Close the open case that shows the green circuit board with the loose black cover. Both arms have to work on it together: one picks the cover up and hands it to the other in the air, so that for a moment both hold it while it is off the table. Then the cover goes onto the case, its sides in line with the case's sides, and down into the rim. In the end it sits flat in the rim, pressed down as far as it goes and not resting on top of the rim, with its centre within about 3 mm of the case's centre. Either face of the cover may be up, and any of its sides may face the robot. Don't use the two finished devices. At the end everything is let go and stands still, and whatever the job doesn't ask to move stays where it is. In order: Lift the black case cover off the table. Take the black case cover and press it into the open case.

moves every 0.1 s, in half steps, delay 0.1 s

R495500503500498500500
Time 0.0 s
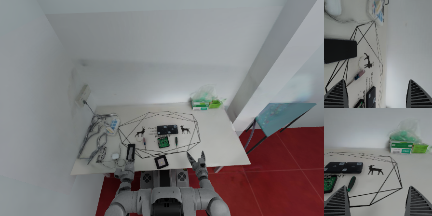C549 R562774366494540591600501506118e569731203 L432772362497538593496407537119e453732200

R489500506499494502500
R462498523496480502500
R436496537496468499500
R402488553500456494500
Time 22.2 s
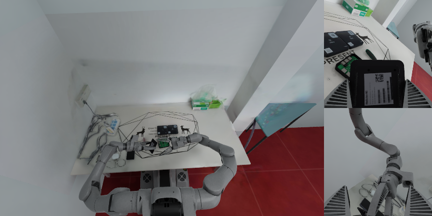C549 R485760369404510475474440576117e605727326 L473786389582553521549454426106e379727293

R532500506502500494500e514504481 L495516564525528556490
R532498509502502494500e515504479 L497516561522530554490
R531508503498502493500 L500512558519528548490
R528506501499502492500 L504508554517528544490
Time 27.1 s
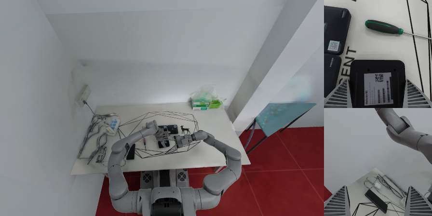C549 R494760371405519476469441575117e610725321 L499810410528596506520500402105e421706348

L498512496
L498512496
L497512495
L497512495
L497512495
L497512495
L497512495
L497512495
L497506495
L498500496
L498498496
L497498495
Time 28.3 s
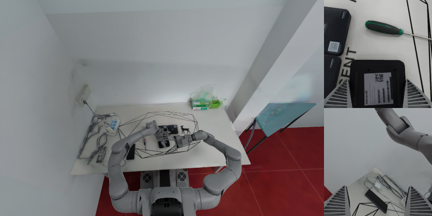C549 R494760371405519476469441575117e610725321 L499810410528596506520500402105e421706348

L500498494
L500500494
L500500494
L500500494
L498500496
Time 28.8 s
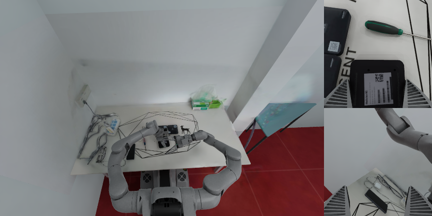C549 R494760371405519476469441575117e610725321 L499810410528596506520500402105e421706348

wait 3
L501502498
L501504498
L501504498
L501506498
L500506500
L500508500
L500508500
L501508498
L502506501
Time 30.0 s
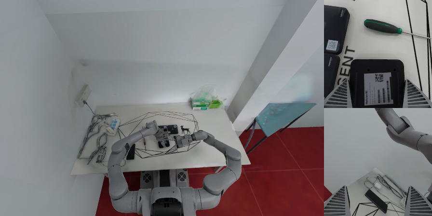C549 R494760371405519476469441575117e610725321 L499810409528596506520500402105e421706348

L502504501
L502504501
L500504500
hold
hold
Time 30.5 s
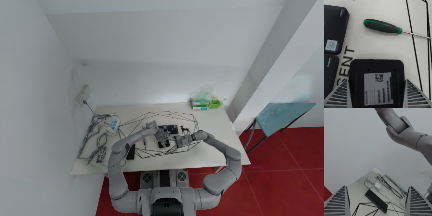C549 R494760371405519476469441575117e610725321 L499811409528596506520500402105e421706348

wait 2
L500502500
L500502500498498499490
L500502500
L502502501
hold
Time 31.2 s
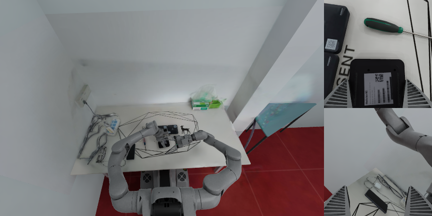C549 R494760371405519476469441575117e610725321 L499812409528596506521500402105e421707348

L501504498
hold
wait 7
L501502498500500500515
L501502498500500500515
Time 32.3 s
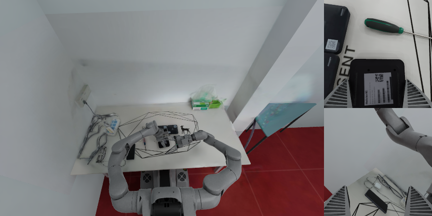C549 R494760371405519476469441575117e610725321 L499812409528596506521500402107e421707348

L501502498500500500513
hold
hold
hold
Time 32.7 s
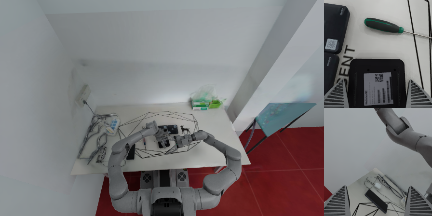C549 R494760371405519476469441575117e610725321 L499812409528596506521500402118e421706348

hold
L498488499
L498476499
L483442498
L470414498
L469428505
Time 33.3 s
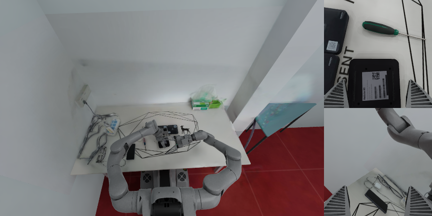C549 R494760371405519476469441575117e610725321 L497803407529596505520499402118e419703347

L478454507
L490476502e493472499
L496488502e499480502
L495492509
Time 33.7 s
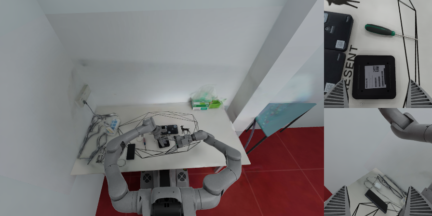C549 R494760371405519476469441575117e610725321 L495798407528596505521499402118e416698347

L498494506
L499494504
L499496504
L499498504
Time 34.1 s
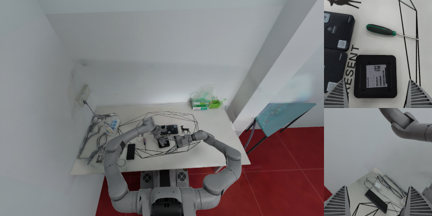C549 R494760371405519476469441575117e610725321 L494797408528596505521499402118e415697347

hold
hold
hold
hold
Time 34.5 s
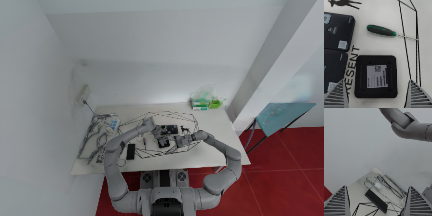C549 R494760371405519476469441575117e610725321 L494797408529596505520500402118e415697347

hold
hold
hold
hold
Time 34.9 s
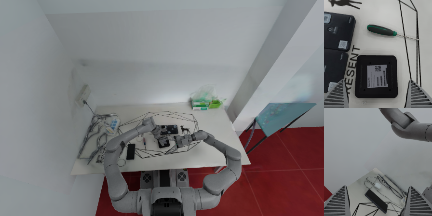C549 R494760371405519476469441575117e610725321 L494797408529596506521500402118e415697347

hold
hold
hold
hold
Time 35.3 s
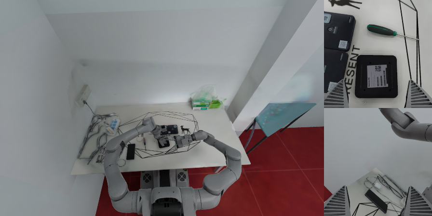C549 R494760371405519476469441575117e610725321 L494797408528596506521499402118e415697347

hold
hold
hold
hold
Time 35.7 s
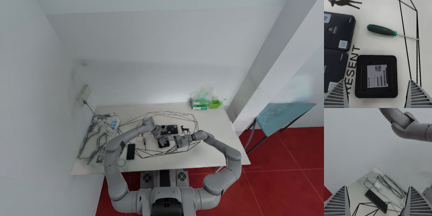C549 R494760371405519476469441575117e610725321 L494797408528596506521499402118e415697347

done
